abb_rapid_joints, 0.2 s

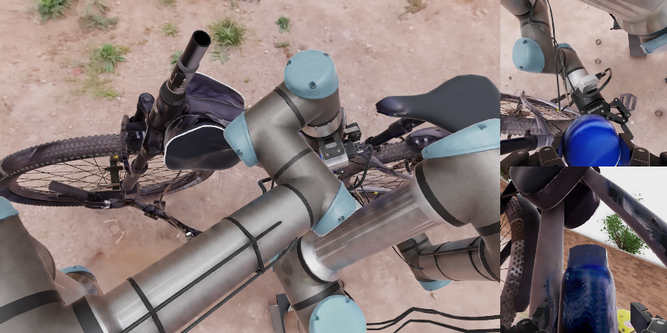R joints 17 -58 139 -63 -22 -47, 412 -271 522, 79 61 12, 48 -72 50, 87. L joints 27 -82 95 -120 -103 -68, 341 -278 719, -8 -34 -94, -8 94 -34, 63. Camera 77 -2 1422, 35 -13 -93, -16 -98 8
T_ROB_R: MoveAbsJ [17.0,-57.9,139.3,-63.5,-21.6,-46.6], vmax, fine, tool0;
T_ROB_R: g_MoveTo 87.4;
T_ROB_L: MoveAbsJ [27.3,-81.8,95.4,-119.6,-103.4,-68.1], vmax, fine, tool0;
T_ROB_L: g_MoveTo 62.6;

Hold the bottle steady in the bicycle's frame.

T_ROB_R: MoveAbsJ [23.8,-54.7,135.4,-55.9,-15.2,-53.9], vmax, fine, tool0;
T_ROB_L: g_MoveTo 22.5;
